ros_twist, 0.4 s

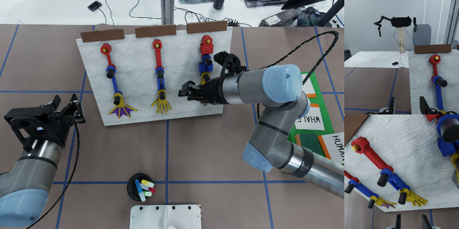R 474 -73 231, 28 58 -76, -5 -78 -62, 37. L 436 284 291, 91 9 -41, 9 -100 -3, 44. Camera 199 -14 797, 34 -2 -94, -1 -100 2

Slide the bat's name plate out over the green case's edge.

right_twist: {linear: {x: 0.012, y: -0.260, z: 0.014}, angular: {x: -0.50, y: -0.35, z: 0.36}}
right_gripper: {position: 0.045}
left_twist: {linear: {x: 0.026, y: 0.035, z: 0.029}, angular: {x: -0.01, y: -0.05, z: 0.03}}
left_gripper: {position: 0.044}
